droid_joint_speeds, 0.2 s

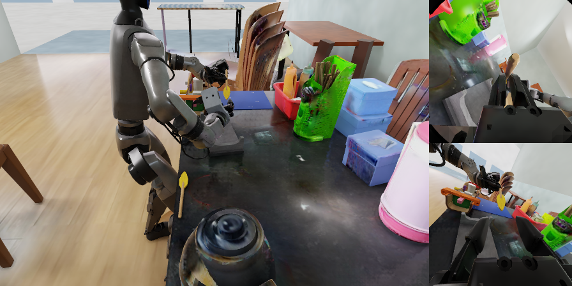R joints -5 -63 38 17 31 -66 22, 224 -142 151, 54 84 2, 77 -50 40, 46. L joints -40 38 -29 22 -87 39 -45, 302 11 176, 27 -96 7, -47 -7 88, 7. Camera -124 -886 519, 33 78 -54, 92 -39 0

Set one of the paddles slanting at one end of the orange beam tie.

[0.00, 0.00, 0.00, 0.00, 0.00, 0.00, 0.00, 0.43, 0.00, -0.04, -0.02, 0.06, 0.04, -0.04, -0.07, 1.00]
